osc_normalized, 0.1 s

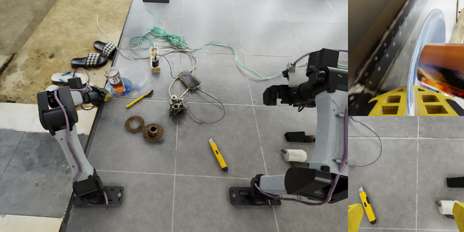R 272 -367 311, 45 0 -89, -1 -100 -1, 94. L 515 370 22, 64 -54 -56, 43 -36 83, 5. Camera -146 23 861, 53 -1 -85, 0 -100 2

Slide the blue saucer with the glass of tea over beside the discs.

[0.000, 0.000, 0.000, 0.000, 0.000, 0.000, -1.00, -0.069, 0.018, 0.001, -0.004, 0.008, -0.003, 1.00]
